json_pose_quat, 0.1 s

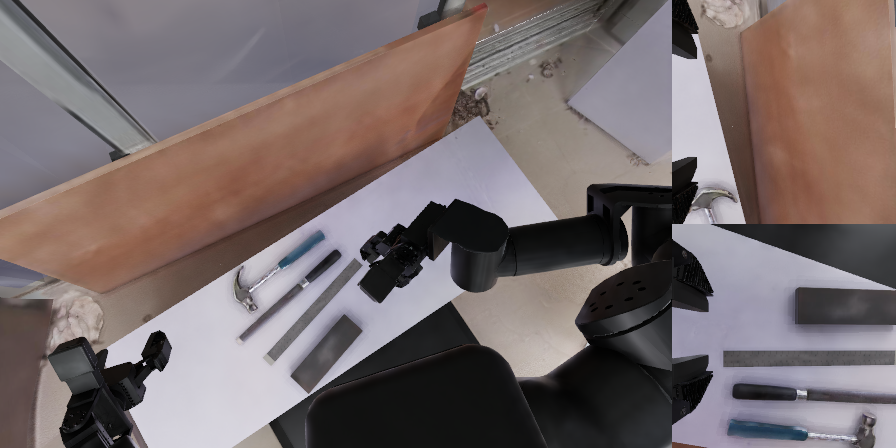R 243 -133 159, 0 26 -96, 96 26 7, 40. L 377 337 260, 56 -14 -81, -24 -97 0, 82. Camera 197 6 1148, 17 -11 -98, -54 -84 0
{"right": {"position": [0.243, -0.133, 0.159], "rotation": [0.080, -0.601, -0.788, -0.106], "gripper": 0.040}, "left": {"position": [0.377, 0.337, 0.260], "rotation": [0.036, 0.945, -0.117, 0.303], "gripper": 0.082}}

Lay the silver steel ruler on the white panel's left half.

{"right": {"position": [0.244, -0.136, 0.161], "rotation": [0.080, -0.600, -0.788, -0.109]}}
